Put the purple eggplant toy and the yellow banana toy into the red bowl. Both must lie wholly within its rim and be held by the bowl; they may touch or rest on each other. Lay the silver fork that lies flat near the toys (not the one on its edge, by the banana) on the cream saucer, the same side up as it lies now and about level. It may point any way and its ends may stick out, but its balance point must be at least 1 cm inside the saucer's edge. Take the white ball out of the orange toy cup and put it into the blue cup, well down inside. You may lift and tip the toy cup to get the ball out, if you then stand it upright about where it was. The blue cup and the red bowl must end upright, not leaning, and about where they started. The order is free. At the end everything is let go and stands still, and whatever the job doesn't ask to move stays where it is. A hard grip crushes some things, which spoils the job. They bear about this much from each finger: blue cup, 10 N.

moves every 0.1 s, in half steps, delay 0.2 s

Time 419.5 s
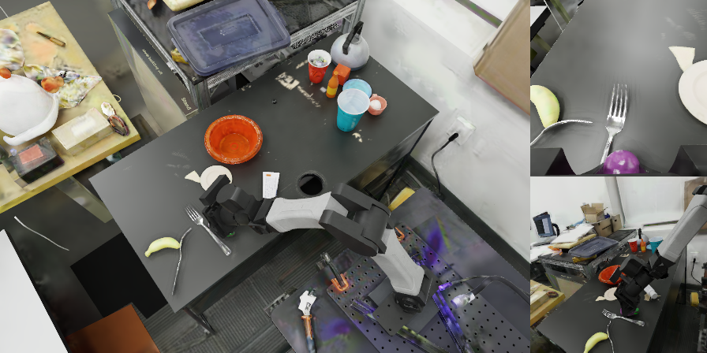C563 R469767349430567526551522583033

R502502499500500500495
R499486503503500503495
R495470504504500505505
R495472504502500506500
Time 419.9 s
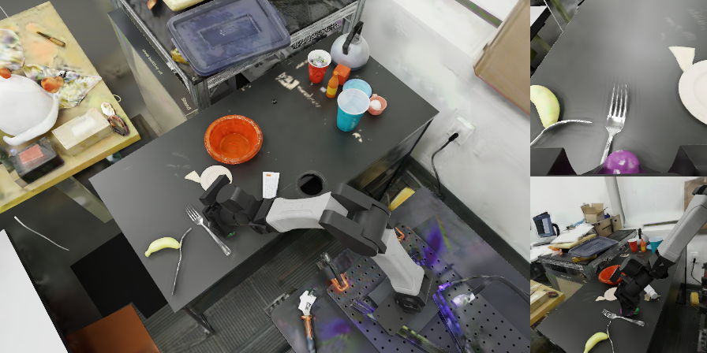C563 R469767349430567526551522583032

R494472502502500506500
R494472502502500506500
R495472504502500506500
R495472504504500505500
R495472504504500505500
R495472504502500506500
R494474502502500506500
R494474502502500506500
R497478503
R499484503
R500496500
R502504499
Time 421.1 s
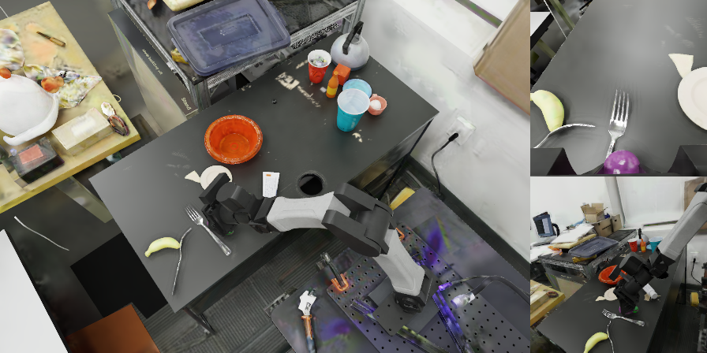C563 R468763350428564527551522583032

R502508499
R502506499
R502506499
R502506499
R500504500
hold
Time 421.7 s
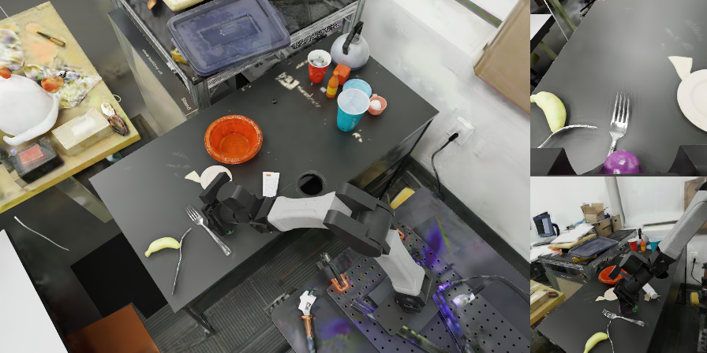C563 R468763349429565527551522583032

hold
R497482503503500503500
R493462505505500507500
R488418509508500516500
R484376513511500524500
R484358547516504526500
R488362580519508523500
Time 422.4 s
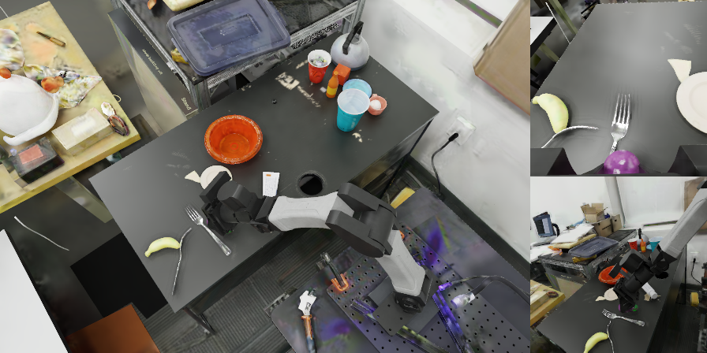C563 R468757350426561528550523584032

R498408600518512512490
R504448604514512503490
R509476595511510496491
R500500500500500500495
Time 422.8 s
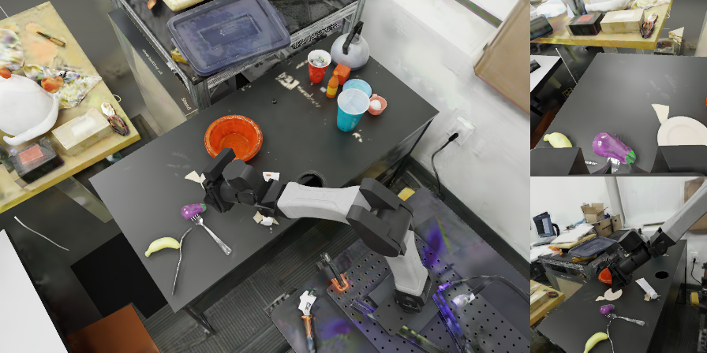C563 R467739364421549538553521582007

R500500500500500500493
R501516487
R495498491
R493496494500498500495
